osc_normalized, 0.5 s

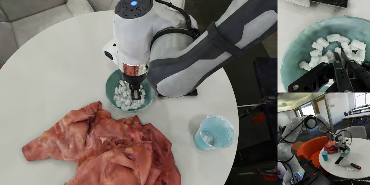R 633 -122 36, 1 1 -100, -17 99 1, 7. Camera 599 162 606, 3 -45 -89, -100 -7 0

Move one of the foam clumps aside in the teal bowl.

[-0.012, 0.001, 0.009, 0.000, 0.000, 0.012, 1.00]
